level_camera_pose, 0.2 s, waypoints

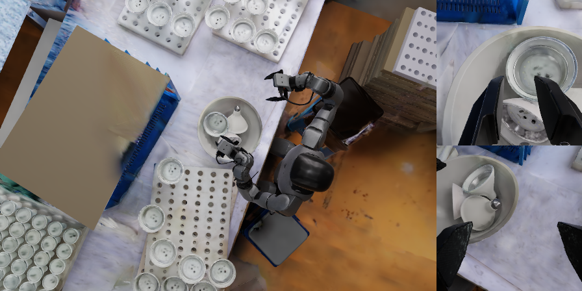R 196 1229 333, -80 60 -5, -5 2 100, 82. L -1 1331 134, -61 54 59, 60 -18 78, 29. Camera 1504, 0 100 8, 100 0 0
R549807333420560495495502600082 L500833284439554559560482578029

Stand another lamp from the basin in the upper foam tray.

L509835292445555563570488571030
